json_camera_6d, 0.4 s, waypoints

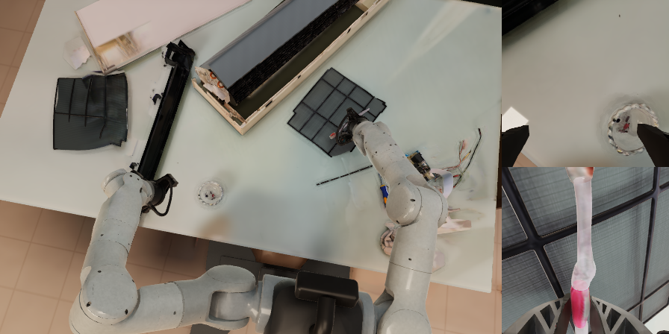R 385 -175 1359, 2 -33 94, -53 -80 -27, 12. L -272 89 1163, 19 8 98, 72 -69 -9, 79. Camera 1306, 0 -25 -97
{"right": {"position": [0.385, -0.175, 1.359], "rotation": [-0.847, 0.496, 0.191, -0.531, -0.803, -0.271], "gripper": 0.012}, "left": {"position": [-0.272, 0.089, 1.163], "rotation": [-0.664, -0.723, 0.188, 0.722, -0.686, -0.089], "gripper": 0.079}}

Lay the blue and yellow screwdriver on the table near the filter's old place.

{"right": {"position": [0.386, -0.174, 1.359], "rotation": [-0.847, 0.496, 0.191, -0.531, -0.803, -0.270], "gripper": 0.022}, "left": {"position": [-0.272, 0.089, 1.163], "rotation": [-0.664, -0.724, 0.187, 0.723, -0.686, -0.088], "gripper": 0.080}}
